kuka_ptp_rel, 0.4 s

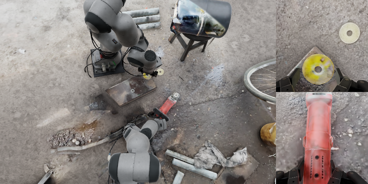R joints 81 38 -7 -138 32 204 3, 268 -3 28, 38 32 -87, 65 -76 0, 53. L joints 35 -3 -78 -172 -15 171 -89, 240 313 76, 1 1 -100, 87 -50 0, 74. Camera 88 -129 1465, 4 23 -97, 98 -18 0

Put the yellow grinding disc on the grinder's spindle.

R: GRIP(13.5)
L: PTP_REL {A1 -18.63, A2 6.11, A3 30.55, A4 1.70, A5 38.99, A6 0.85, A7 -26.69}
L: GRIP(74.6)
